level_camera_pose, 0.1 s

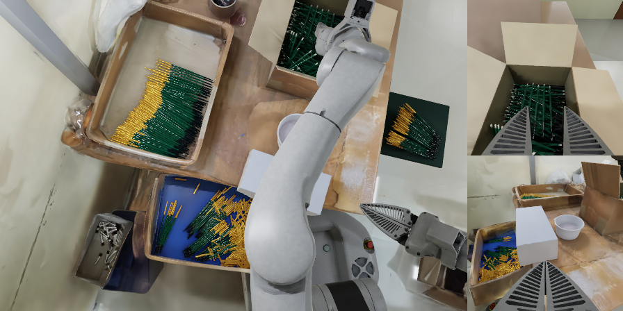R 385 818 -7, -70 57 43, 53 0 85, 0. L 298 752 435, 17 76 63, 97 -1 -24, 54. Camera 932, 6 99 15, 100 -6 0
R596704248430557543553500585000 L575688359517576563597499476054

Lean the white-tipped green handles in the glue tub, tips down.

L576696360517576563597500475056
